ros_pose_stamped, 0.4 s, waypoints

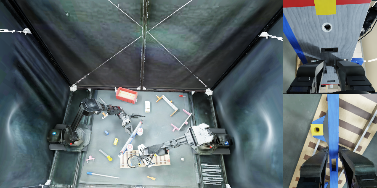R -131 -20 18, -13 22 -97, 87 50 0, 16. L 5 56 109, -85 -52 1, 0 2 100, 15. Camera -229 15 1235, 45 -1 -89, 2 -100 2
right_pose: {position: {x: -0.1314, y: -0.0202, z: 0.0182}, orientation: {x: -0.497, y: -0.858, z: -0.064, w: 0.112}}
right_gripper: {position: 0.0158}
left_pose: {position: {x: 0.0050, y: 0.0564, z: 0.1093}, orientation: {x: 0.611, y: -0.349, z: -0.341, w: 0.624}}
left_gripper: {position: 0.0150}

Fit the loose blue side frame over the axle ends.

right_pose: {position: {x: -0.1299, y: -0.0190, z: 0.1721}, orientation: {x: -0.496, y: -0.858, z: -0.064, w: 0.113}}
right_gripper: {position: 0.0000}
left_gripper: {position: 0.0000}
